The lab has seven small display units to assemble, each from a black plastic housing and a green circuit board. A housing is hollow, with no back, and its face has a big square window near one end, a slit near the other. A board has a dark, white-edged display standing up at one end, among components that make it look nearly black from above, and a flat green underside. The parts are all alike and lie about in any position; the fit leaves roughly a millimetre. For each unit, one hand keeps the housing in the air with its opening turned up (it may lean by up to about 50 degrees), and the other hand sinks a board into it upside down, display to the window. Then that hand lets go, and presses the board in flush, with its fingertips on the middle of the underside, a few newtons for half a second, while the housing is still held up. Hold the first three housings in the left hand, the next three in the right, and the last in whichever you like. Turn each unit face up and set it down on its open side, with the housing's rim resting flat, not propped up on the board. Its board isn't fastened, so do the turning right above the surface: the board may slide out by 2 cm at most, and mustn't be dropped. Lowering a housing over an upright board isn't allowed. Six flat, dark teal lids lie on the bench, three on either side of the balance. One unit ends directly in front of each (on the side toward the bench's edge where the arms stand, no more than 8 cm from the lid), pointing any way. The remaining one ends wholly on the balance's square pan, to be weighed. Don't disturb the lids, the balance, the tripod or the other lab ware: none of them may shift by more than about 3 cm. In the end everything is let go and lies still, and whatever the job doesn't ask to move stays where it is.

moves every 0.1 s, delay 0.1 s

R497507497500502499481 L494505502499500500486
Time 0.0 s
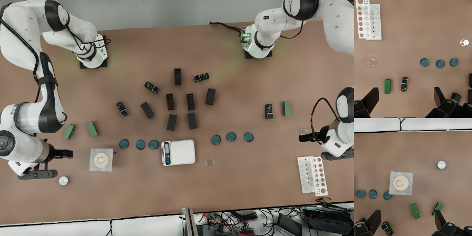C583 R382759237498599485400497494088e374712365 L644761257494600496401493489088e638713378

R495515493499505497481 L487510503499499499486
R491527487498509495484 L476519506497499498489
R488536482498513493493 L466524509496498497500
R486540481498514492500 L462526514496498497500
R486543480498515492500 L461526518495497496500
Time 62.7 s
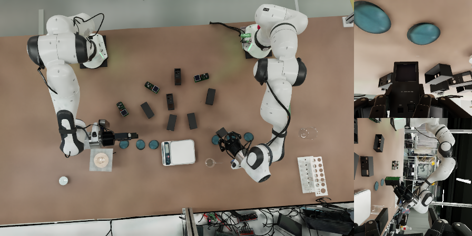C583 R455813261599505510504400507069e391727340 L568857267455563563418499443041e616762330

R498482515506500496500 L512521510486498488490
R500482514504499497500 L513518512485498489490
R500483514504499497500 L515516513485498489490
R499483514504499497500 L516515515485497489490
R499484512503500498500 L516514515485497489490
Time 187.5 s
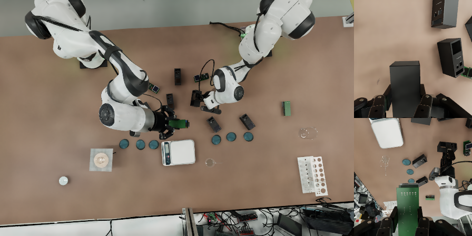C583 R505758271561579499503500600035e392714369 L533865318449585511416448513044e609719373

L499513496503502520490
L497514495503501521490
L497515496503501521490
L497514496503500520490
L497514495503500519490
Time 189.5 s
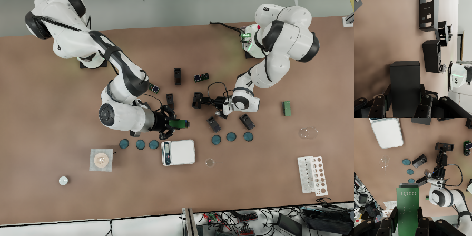C583 R505758271561579499503500600035e392714369 L536872317413547517454412508044e616732351

hold
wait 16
L501500502
hold
hold
hold
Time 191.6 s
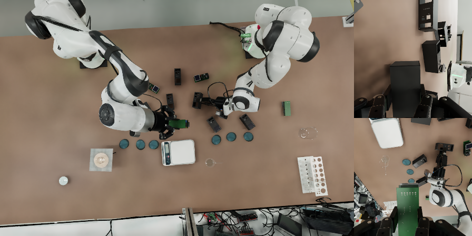C583 R505758271561579499503500600035e392714369 L536872317413547516454412508044e616732351

hold
hold
L499500500500500499514
hold
hold
hold
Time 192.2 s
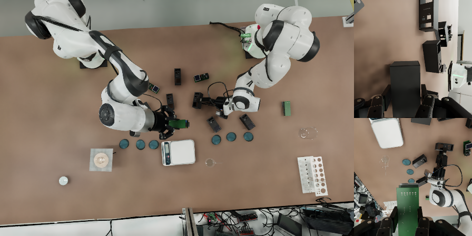C583 R505758271561579499503500600035e392714369 L536872317413547516454412508053e616731351

L499500501501500500491
L500501500501500500490
L500501500501500500492
hold
hold
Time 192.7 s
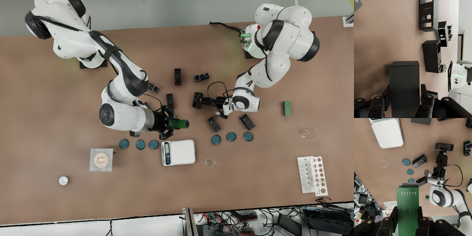C583 R505758271561579499503500600035e392714369 L536872317413547516453412508048e616731351

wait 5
L501501500
L503501500
L506501499
L510501498
L513501498
L516500499
L517499500
L517498500
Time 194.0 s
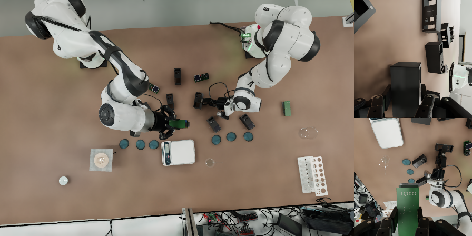C583 R505758271561579499503500600035e392714369 L539873316414548516452413507048e616731351

L517495500
L518493500
L520490500
L522487500
L523484501
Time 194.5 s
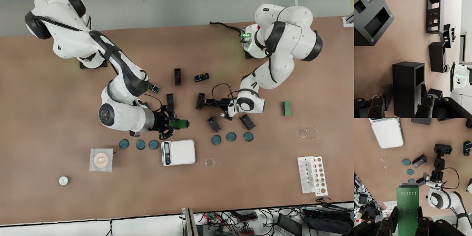C583 R505758271561579499503500600035e392714369 L544873314414549516452413508048e618731351

L524481501
L522478501
L521475501
L516466503
L512458504
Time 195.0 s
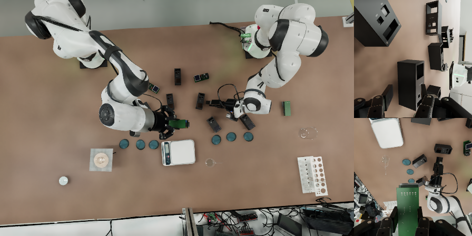C583 R505758271561579499503500600035e392714369 L551870313414549516452413508048e622728353

L508452505501502500525
L505449507502502499525
L504457508504503493523
L503466510505504488514
L501479511506504481505
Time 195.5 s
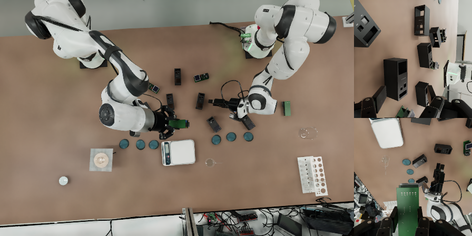C583 R505758271561579499503500600035e392714369 L553855312416551518449414506071e625720364

L499488511505504476500
L498494510504503473500
L497496509502502473500
L498497506499501473500
L499498504497501473500
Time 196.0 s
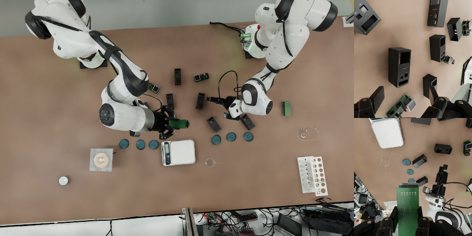C583 R505758271561579499503500600035e392714369 L552852315435572525427432503074e623715375

L499498504494500473500
L499499504492500474500
L498500505489499475500
L499502507487499476500
L500503509484499477500
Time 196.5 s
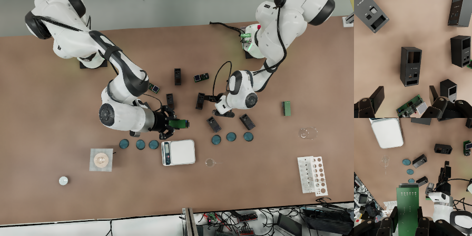C583 R505758271561579499503500600035e392714369 L551851316463591519408461507074e621713382

L500504510482499479500
L498505511480499482500
L498506512478499484500
L496507514476499487500
L496507515477499490500
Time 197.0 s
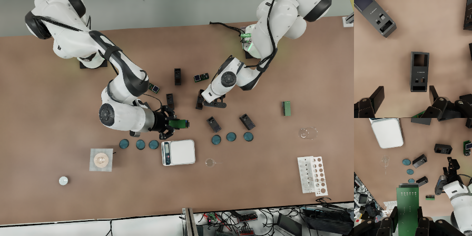C583 R505758271561579499503500600035e392714369 L549853319489599495401489512074e619712387

L496505513483499494500
L496505512483500496500
L498504507487500498500
L496507508483500498500
L494509510483501500500
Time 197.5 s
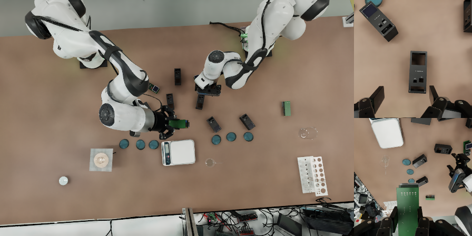C583 R505758271561579499503500600035e392714369 L546855323497596472401501512074e618712388

L492511512482502501500
L492512512485502501500
L495511507488501501500
L496510502490501500500
L497508499491501501500
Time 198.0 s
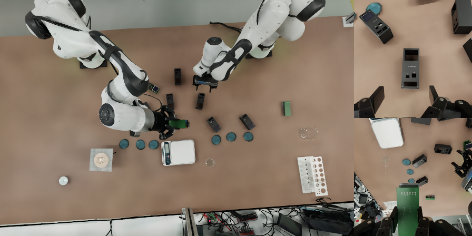C583 R505758271561579499503500600035e392714369 L543857329494589454401501515074e615712388

L496508499491501501500
L495508499491501501500
L496507499493501500500
L496507498494501500500
L496506497495501499500
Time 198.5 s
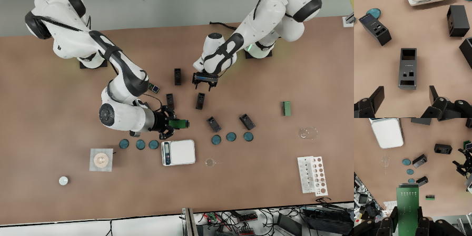C583 R505758271561579499503500600035e392714369 L542859331491584447401499516074e613713388

L497505496496501499500
L497504496497501499500
L497503496
L497503495
L497503495
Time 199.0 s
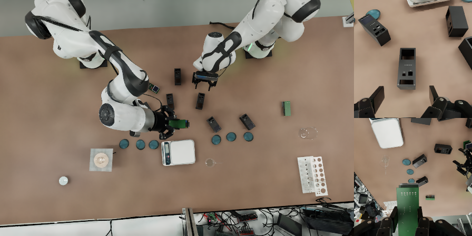C583 R505758271561579499503500600035e392714369 L542859331490583445401499516074e612713388

L497503496
L497503497
L497503498
L499502498
hold
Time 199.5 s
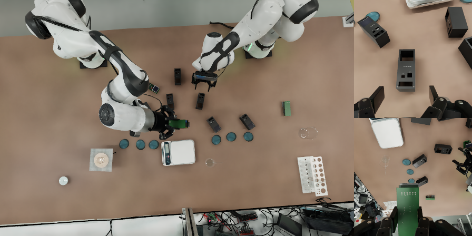C583 R505758271561579499503500600035e392714369 L541860330491582443401500517074e611713387

hold
L501499499
L501498499
L501498499
L501499500
hold
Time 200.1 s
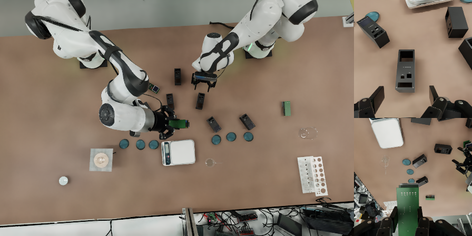C583 R505758271561579499503500600035e392714369 L541860330491582443401500517074e611714387

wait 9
L501502497
L502504493
L502511485
L501518478500502500500
L499524475
L496530475
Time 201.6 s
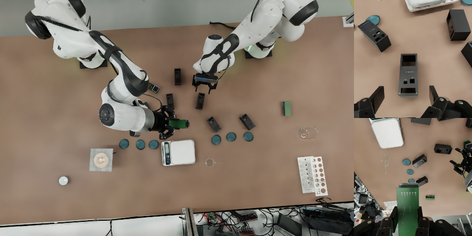C583 R505758271561579499503500600035e392714369 L542861326490581442402501518074e610714385

L494533478503500500500
L492532482503500501500
L492526487503500501500
L493523489503500501500
L493520490
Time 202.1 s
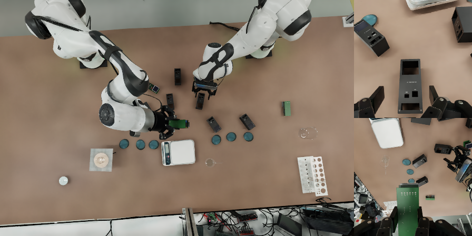C583 R505758271561579499503500600035e392714369 L542868319490581442402501519074e606718378

L494518490
L495517491
L496515493
L496515494
L496515493
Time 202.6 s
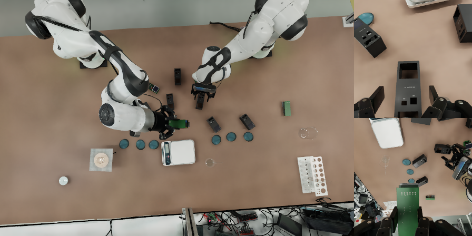C583 R505758271561579499503500600035e392714369 L541871317490581442402501519074e603721374

L496514494
L497513495
L498512496
L498510497
L498509497
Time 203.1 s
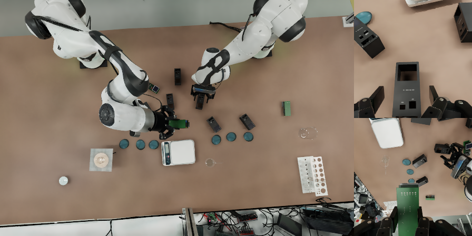C583 R505758271561579499503500600035e392714369 L540873316490581443402501519074e602722372

L498509498
L498508498
L499508498
L499506499
L498504500
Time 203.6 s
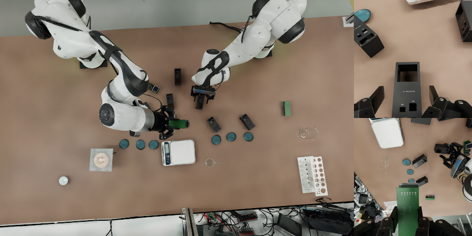C583 R505758271561579499503500600035e392714369 L541875315490582444402500519074e601723371

L498501501
L498499501
L498497501
L499497501
L501498500
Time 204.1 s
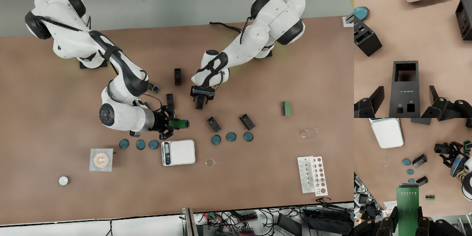C583 R505758271561579499503500600035e392714369 L540876315489582444402500519074e600724371

L502498500
L502498499
L502498500
L501498500
L501498500
L501498500
L501498500
L501498500
L501498500
L501498500
L501498500
L501498501
L502499501
L502500501
L502500501
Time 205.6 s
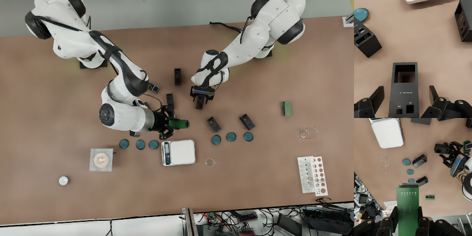C583 R505758271561579499503500600035e393714369 L540875315489582444402500519074e600724371

L502500501
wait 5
R501508500 L500500500500500500460
R501516500 L500500500500500500460
R503531500 L500500500500500500460
R505543500 L500500500500500500460
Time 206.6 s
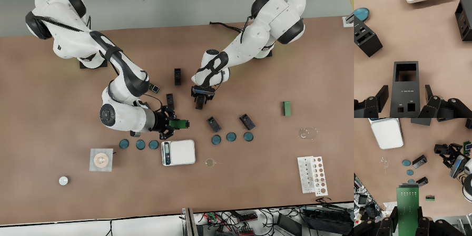C583 R505759271560580499503500600035e393714369 L540875315489582444402500519062e601723371

R506547499 L500500500500500500460
R507550500 L500500500500500500460
R507550501498499498490 L500500500500500500460
R506546502498499498490 L500500500500500500460
R505540502498499498490 L500499500500500500460
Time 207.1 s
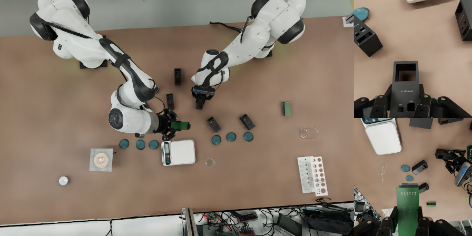C583 R507776270560580500503498600035e396715368 L540875315489582444402500519041e601723371

R504534502498499498490
R502522502497499498490 L500492500
R501512502497499498490 L500485500
R500504502498499498490 L500472500
R500500502498499498490 L501461500
